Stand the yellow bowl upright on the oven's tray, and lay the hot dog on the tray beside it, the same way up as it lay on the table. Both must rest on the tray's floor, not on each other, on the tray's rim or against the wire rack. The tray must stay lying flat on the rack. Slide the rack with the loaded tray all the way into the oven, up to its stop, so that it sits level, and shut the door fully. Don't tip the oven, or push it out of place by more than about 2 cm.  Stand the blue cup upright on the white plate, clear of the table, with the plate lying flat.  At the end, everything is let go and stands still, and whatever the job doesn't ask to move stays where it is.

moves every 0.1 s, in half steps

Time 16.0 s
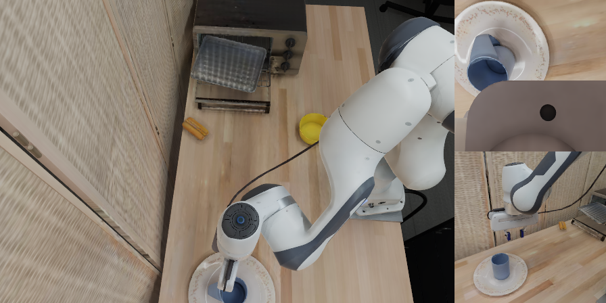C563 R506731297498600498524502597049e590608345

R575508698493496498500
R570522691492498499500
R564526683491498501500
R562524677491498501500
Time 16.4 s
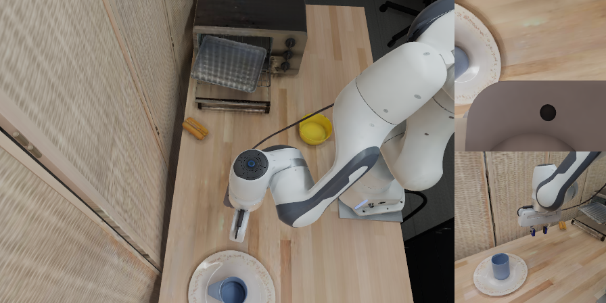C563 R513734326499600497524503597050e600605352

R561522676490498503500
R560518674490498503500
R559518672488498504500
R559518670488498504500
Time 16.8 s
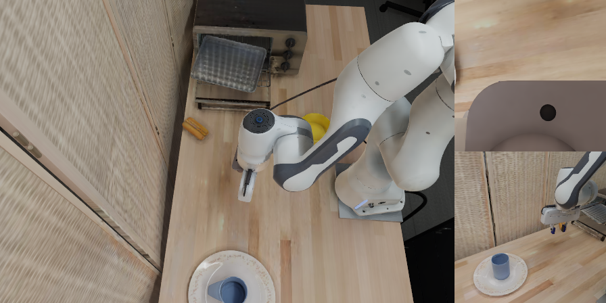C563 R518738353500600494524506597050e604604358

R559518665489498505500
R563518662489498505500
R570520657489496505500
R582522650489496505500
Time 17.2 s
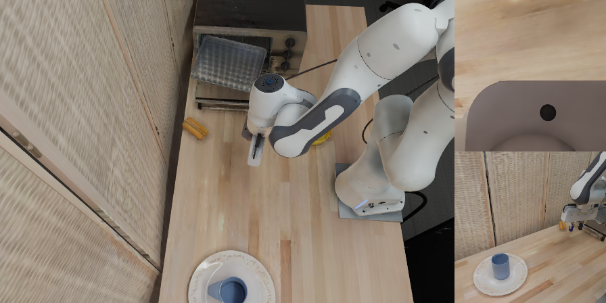C563 R525741380499600490524510597050e605605363

R593524645489498505500
R609528633491498504500
R621530622491498504500
R636532609490496503500
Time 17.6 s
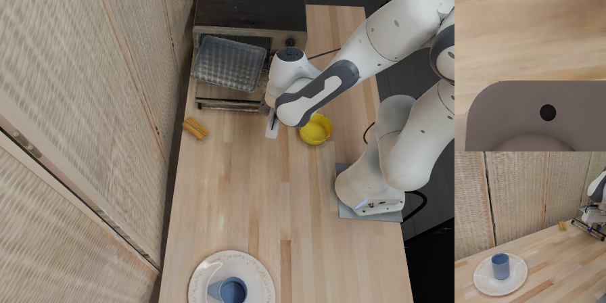C563 R540744402496599486524514596050e608605367

R646532599491496501500
R656532589491496501500
R662532580493496500500
R662532573491494501500
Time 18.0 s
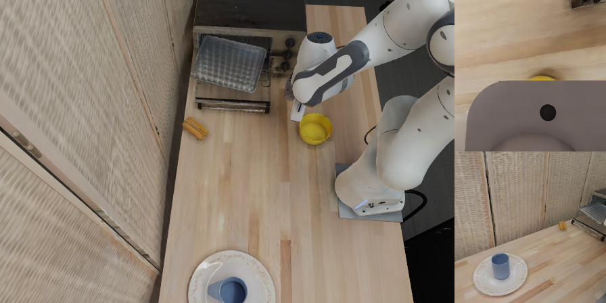C563 R561748418495599484525517595050e613605370

R658532568490494500500
R625544550492494499500
R595556535493494498500
R554560520495494496500
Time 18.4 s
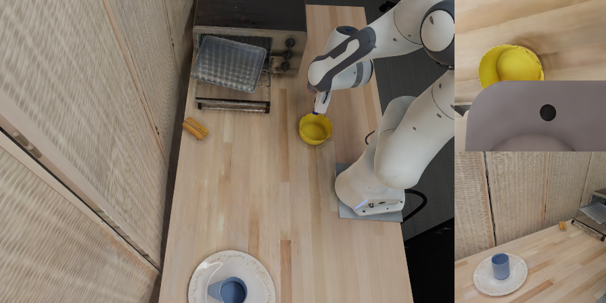C563 R579752426491598481524521595050e611606373

R529562513497492492500
R516548508499492488500
R511534505499492488500
R506520501500494493500
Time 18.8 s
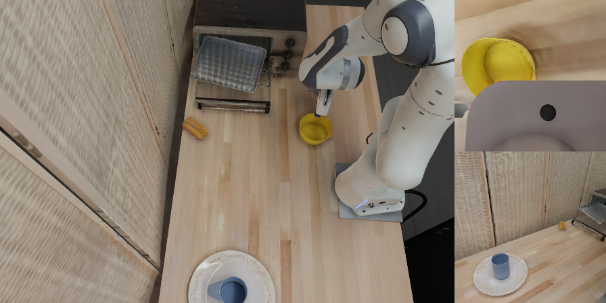C563 R582758428496598480523521595050e597608377

R502512496
R501506494
R500506493
R500506493
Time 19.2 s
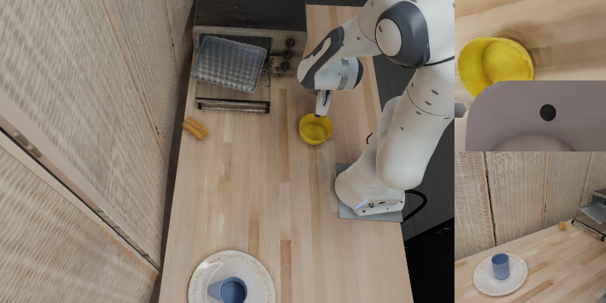C563 R582759428497598480523520595050e595608377

R500506493
R500506493
R500506493
R502506493
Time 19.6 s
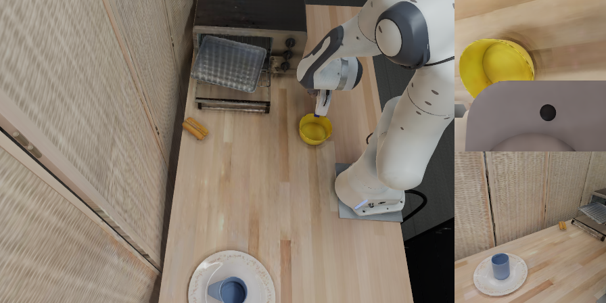C563 R581759428495598480522521595050e595608377

R504504495
R506504495
R508502497
R505502496
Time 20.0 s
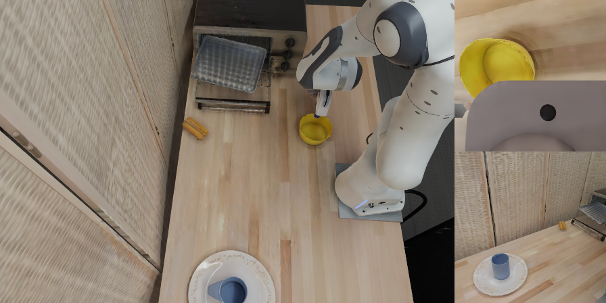C563 R582759428495598480522521595050e594608377

R503502498
R503502498
R503502498
R503502498
R504502499
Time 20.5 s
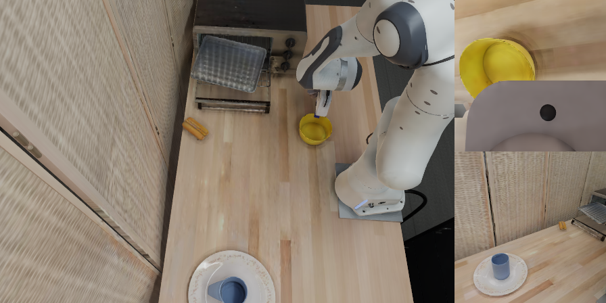C563 R582759427495598480522521595050e594609377

R504500499
R503500498
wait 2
R502520496
R501538494
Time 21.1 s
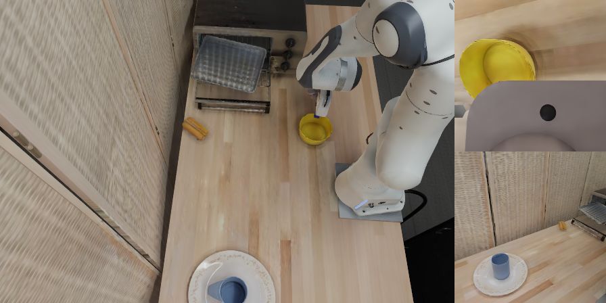C563 R581760427493598480522521595050e592609378

R502558493
R506570495500498493500
R507566502500498493500
R503556508498498494500
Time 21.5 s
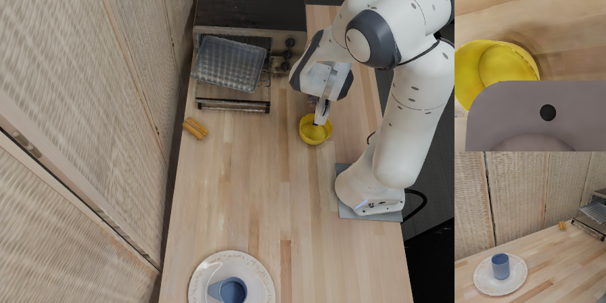C563 R582768424494598480522521595050e582614382

R499536513499498496460
R497518517500500500460
R495504516501500502464
R492496513502502503484
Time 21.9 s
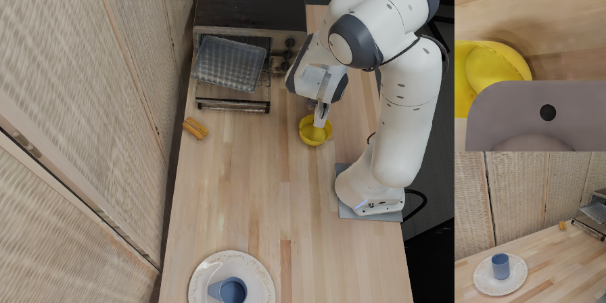C563 R583773425497598479522521595004e576618385

R491494511
R493494510
R493494510
R493468510
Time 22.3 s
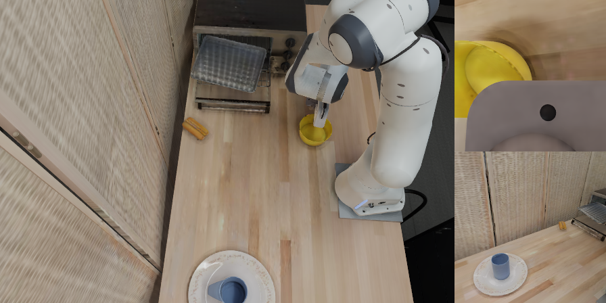C563 R583773425497598479522521595004e576617385

R491442511
R481420514
R464402512500504507497
R449410498498506511497
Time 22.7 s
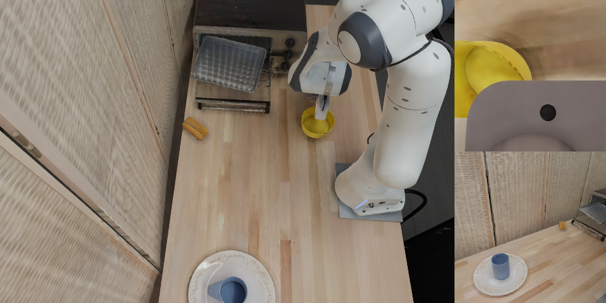C563 R583766431502598482521518596004e581614382

R445426486496506515497
R458450476495506514497
R475468476495504511497
R486480478495504506497
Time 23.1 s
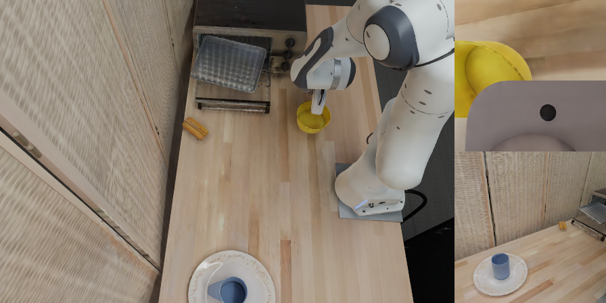C563 R579760431498598482521518596004e590610378

R490484480495504506497
R490484483494504505497
R488484484495504506497
R488484484495504506497
R489484485496504505497
R489484485496504505497
R489484485496504505497
R489484485496504505497
R489484485496504505497
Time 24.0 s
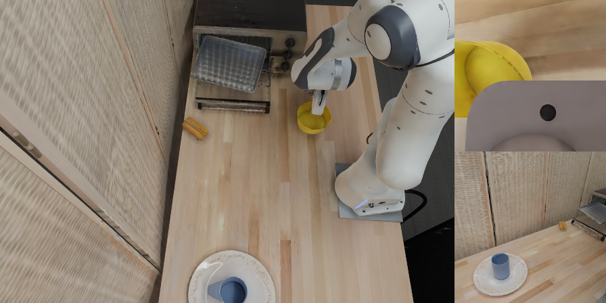C563 R579760430498598481521519596004e591609377

R487484485495504506497
R486486488498502507497
R488488494498502507497
R493492498
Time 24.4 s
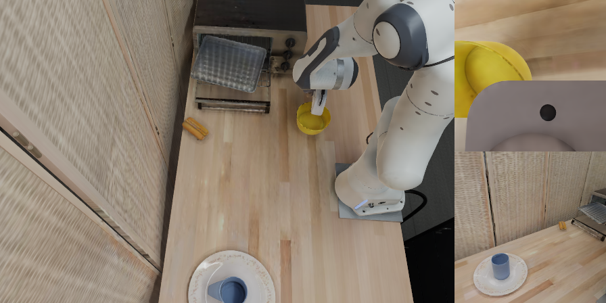C563 R578758428496598480522520595004e594608377

R494494499
R496496501
R496496501
R496496501
R496496501
R496496501
R496496501
R496496501
R497498502
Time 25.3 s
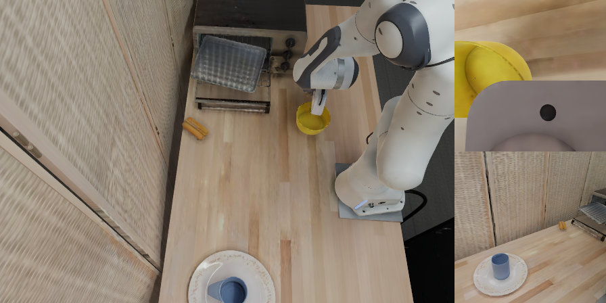C563 R577758428495598480522521595004e595608376

hold
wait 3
R489496505502494499497
R477492509502486499497
R443480520503468498497
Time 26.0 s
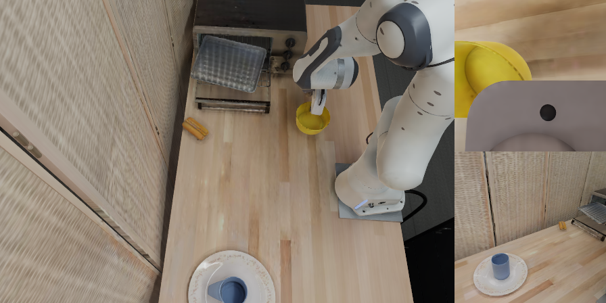C563 R576757428496598480518521596004e595608376

R410470529503452498497
R372458542504434495497
R347450548505420494497
R334448554506410491497
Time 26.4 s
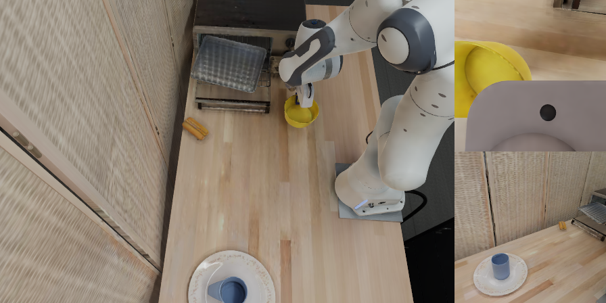C563 R559750432502598482488519597004e593608374

R332450555506406491497
R338458559506402488497
R341468564507400485497
R340478565507400482497
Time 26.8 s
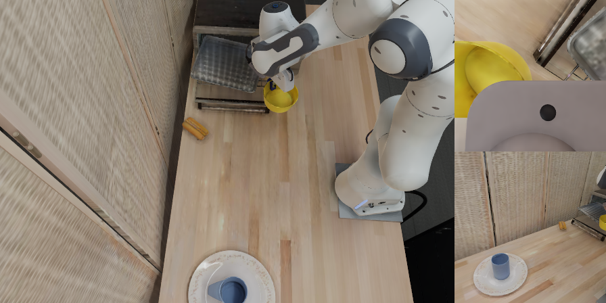C563 R535738439509599488446515583004e587609373

R336484563509400481497
R331488564509400481497
R328492563509400481497
R355512573504416482497
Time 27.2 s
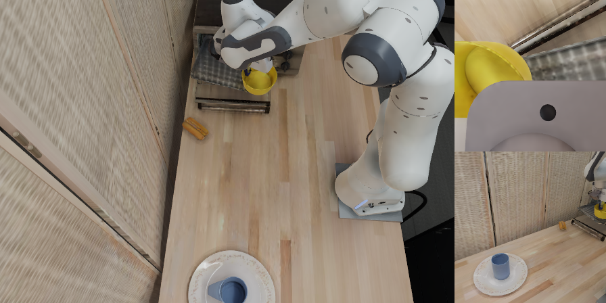C563 R512730447515599500414513550004e575614373

R385534584503432483497
R429562589501454484497
R459580589499470486497
R476588579496482488497
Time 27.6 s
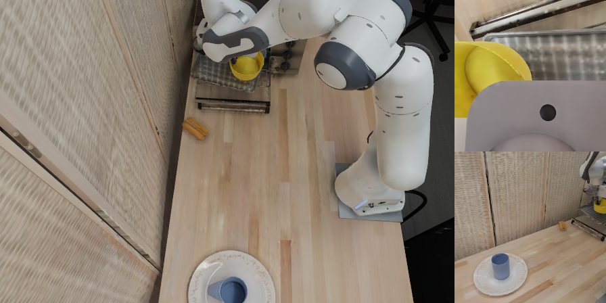C563 R504731460518598507407515532004e565621377

R479588570496488491497
R478580551494490495497
R473574534492490496497
R471572514493490498497
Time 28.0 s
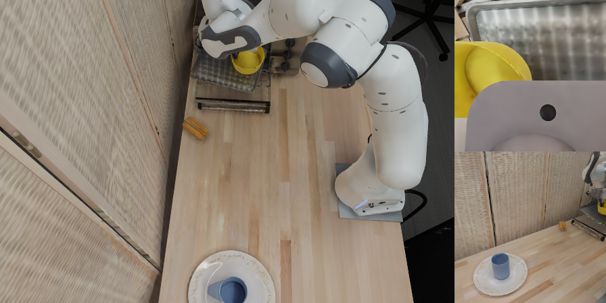C563 R505735469521597508407517531004e560626382

R467570499492492499497
R467570489492492499497
R469570485492492499497
R472572486493492500497
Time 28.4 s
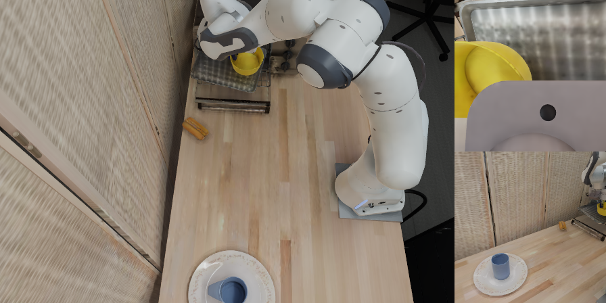C563 R504738469522597508407518531004e559628383

R473572487493492500497
R475574489493492500497
R475576489493494500497
R475570489494494502497
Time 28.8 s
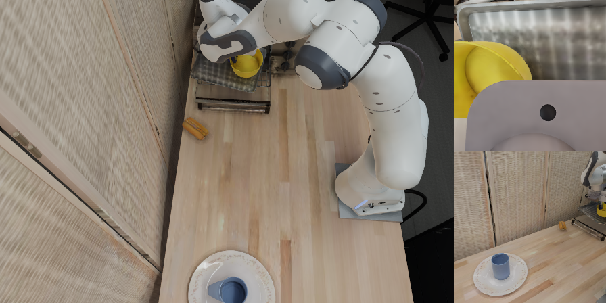C563 R504741469522597507407519530004e558629383

R474564492494494502497
R474558492494494502497
R476556490494494502497
R476554490494494502497
R476554490494492502497
R476554490494494502497
R476554490494494502497
R476554490494494502497
R476554490494494502497
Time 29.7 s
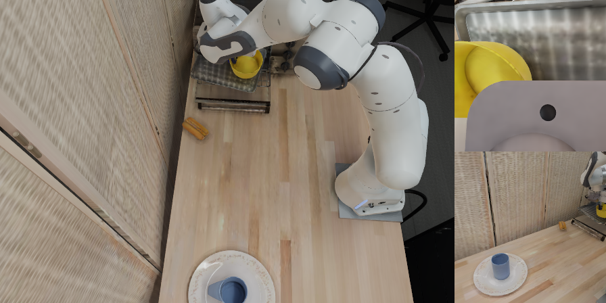C563 R504742469522597507407519530004e557630383

R476554490494494502497
R480552493494492499497
R487542499496494498497
R494528502
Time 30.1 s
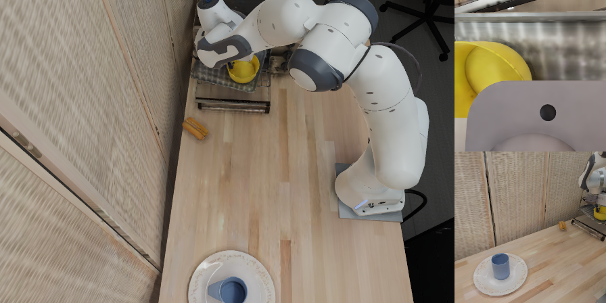C563 R501747467521598506406518528004e555632384

R498514504
R501508502
R502508499
R503510498
R502508496
R502508496
R503508498
R503508498
R503508498
R503508498
R502508496
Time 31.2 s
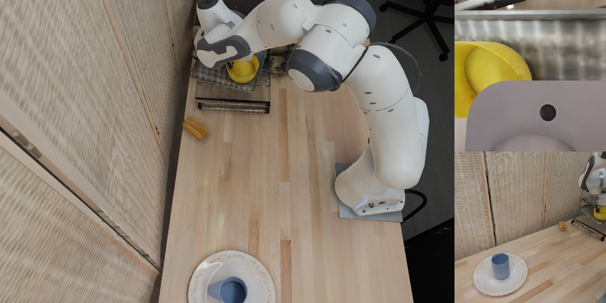C563 R501747468521598506406518527004e555633385

R500508497499500498525
R500508497499500498525
R502508499499500498518
R502506499
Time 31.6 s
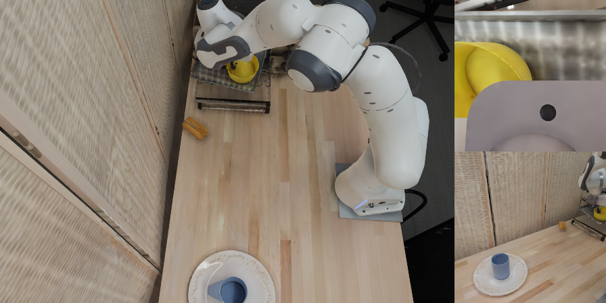C563 R501748468521598506406519527028e554633385

R502504499
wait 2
R496482498
R490460497
R481416491
R477376485
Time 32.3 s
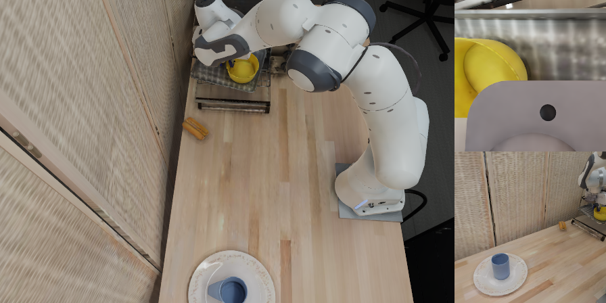C563 R498744468520598506405518527028e555633384

R462398441499496498500
R452432401499492498500
R448492367497466500540
R449538349494442502540
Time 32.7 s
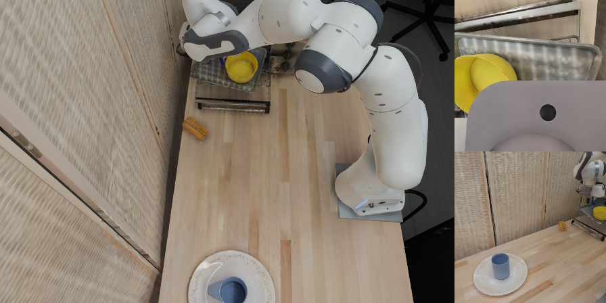C563 R487735458517598505403516518052e556629380

R455564347491418504528
R463570354490406507509
R467564360490400510500
R468556365489398513500
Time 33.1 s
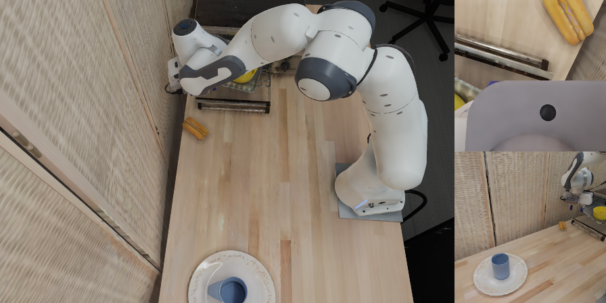C563 R477748436509600504405510471070e555629377

R467554370489400513500
R468554375489402513500
R479556407491424509500
R490564435496446505500
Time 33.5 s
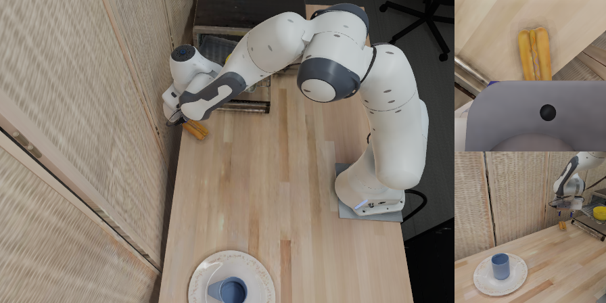C563 R470756418501600500427500432070e554630377

R502560469498468501500
R508556487502482499500
R512538496502490499500
R509520499503494500500
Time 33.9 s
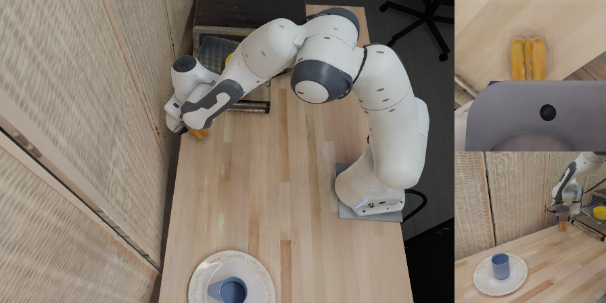C563 R470763416500600499433499426070e551634378

R506506498
R505500496
R505498494
R505498494
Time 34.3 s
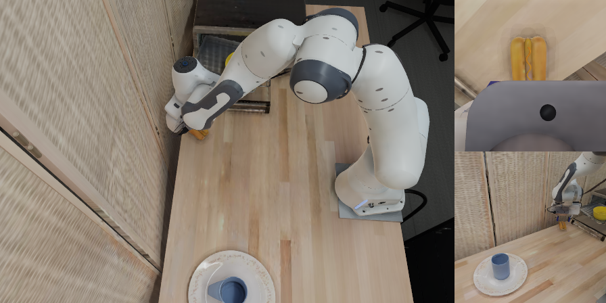C563 R469764416499600499434499425070e551634379

R506500495
R508500497
R509500499
R508500497
R508500497
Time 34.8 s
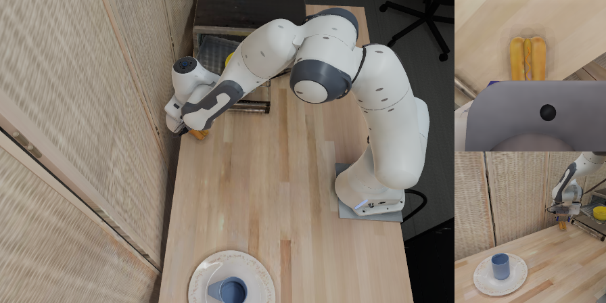C563 R469764416499600499434499425070e551634379

R508500497
R508500497
R508500497
R508500497
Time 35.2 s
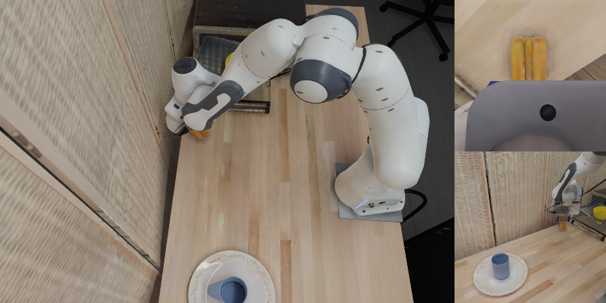C563 R469764416500600500435499424070e551634379

R508498497
R506498495
R505496496
R503494498
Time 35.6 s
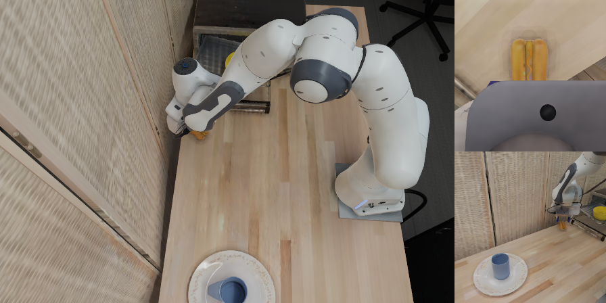C563 R470765415500600500435500424070e551634379

R503494498
R503494498
R503494498
R503494498
R503494498
R503494498
R503516498
R503536498
R502550499
R498560501
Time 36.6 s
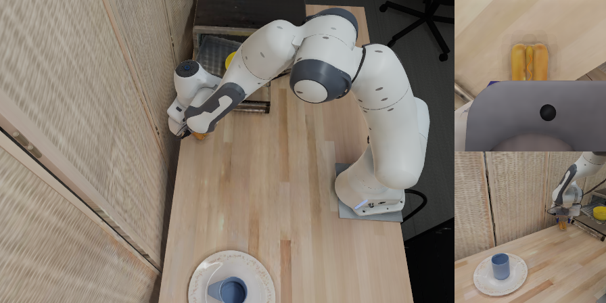C563 R471767415500600500435500424070e551635379

R494558502
R491554504
R489548505
R488542507
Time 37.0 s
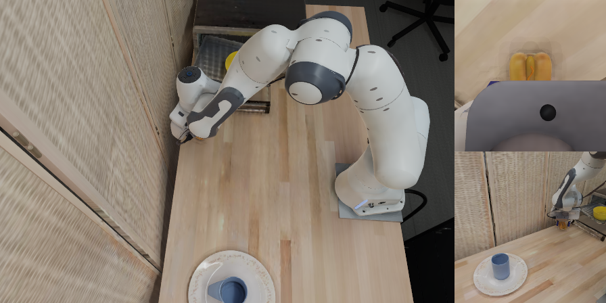C563 R472772414500600500435500424070e549637380

R486532508500500500460
R484526509500500500460
R481520509500500500460
R481518509500500500460
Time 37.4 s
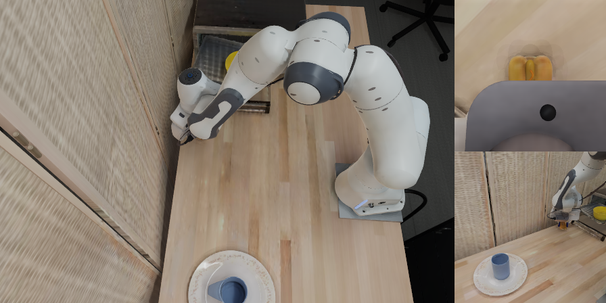C563 R472774414500600500435500424046e548638380

R481518509500500500460
R481518509502500499460
R483518510
R484518509
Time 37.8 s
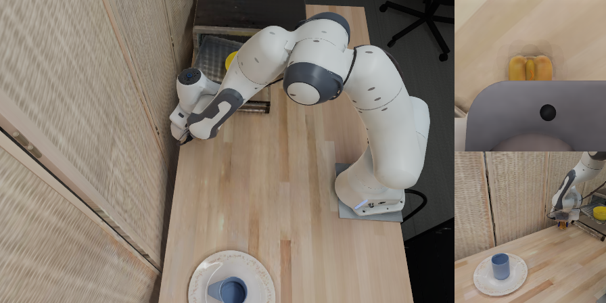C563 R472774414500600500435500424046e548638380

R488518507
R489518505
R489518505
R490518507
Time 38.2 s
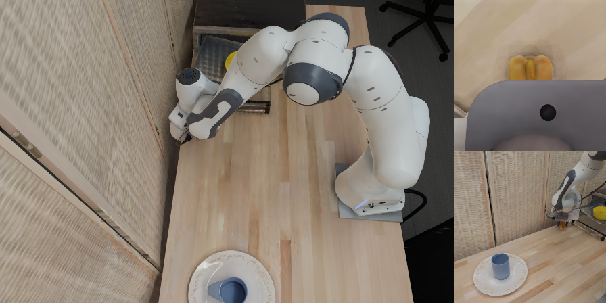C563 R471774414499600500435500424046e548639380

R494518505
R495518504
R498518504
R500518503
R500518503
R500490503
R501460504498502497490
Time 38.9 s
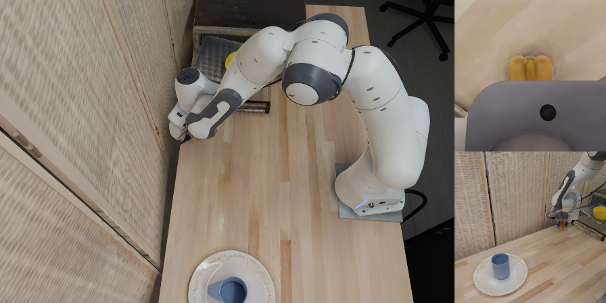C563 R470774415499600500435500424046e548638380

R505410524500516497490
R512360543502528499490
R527336584503552500490
R544330614506570501490
